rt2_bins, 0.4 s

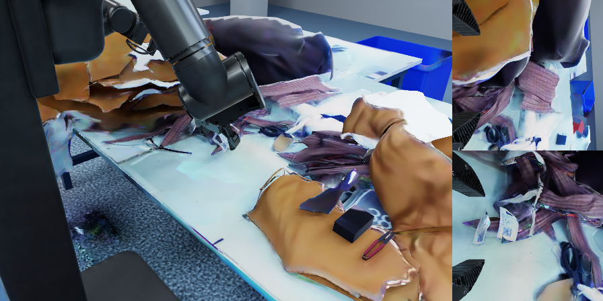R 379 -10 48, 44 30 -84, 26 -94 -20, 91. L 479 223 214, 80 -13 -59, -16 -99 -1, 105. Camera -326 -849 657, 57 65 -51, 75 -66 0

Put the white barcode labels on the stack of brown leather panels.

0 127 135 133 135 129 128 46 128 128 128 128 128 128 0
